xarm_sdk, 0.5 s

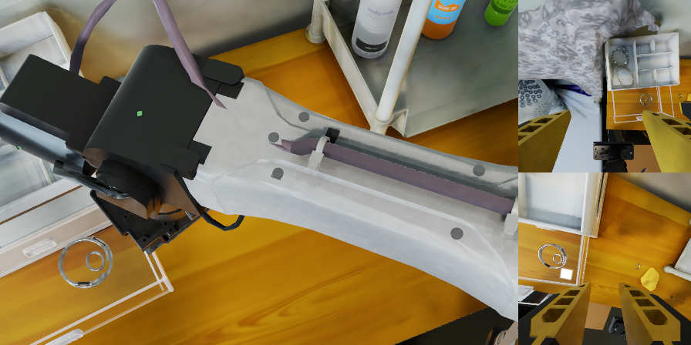R 274 -7 158, 20 -2 -98, 28 -96 7, 35. L 282 268 310, 47 -2 -88, -1 -100 2, 94. Camera 68 1 743, 32 -14 -94, -39 -92 0
right.set_servo_cartesian([273.9, -6.6, 158.3, 175.8, -10.7, 17.0])
right.set_gripper_position(316)
left.set_servo_cartesian([282.1, 268.0, 309.8, 178.6, -28.3, 0.3])
left.set_gripper_position(848)

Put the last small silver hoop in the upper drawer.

right.set_servo_cartesian([275.0, -73.7, 139.3, 177.3, -5.7, 43.0])
right.set_gripper_position(331)
left.set_servo_cartesian([282.1, 267.9, 310.0, 178.6, -28.3, 0.2])
left.set_gripper_position(850)
